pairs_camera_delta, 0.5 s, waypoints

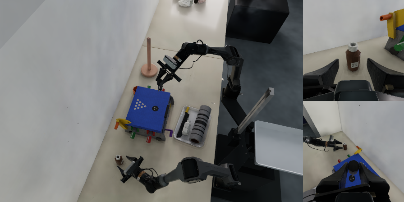R 44 -105 1084, -65 74 16, -64 -65 41, 25. L -155 346 1164, -74 -32 59, 62 -66 42, 66. Camera 1234, 0 -54 -84

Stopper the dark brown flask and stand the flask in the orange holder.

R: position x=+0 y=+0 z=+0 grip=-25 | L: position x=-29 y=-10 z=+25 rotation rx=-0.2 ry=+0.3 rz=-1.1 grip=+1
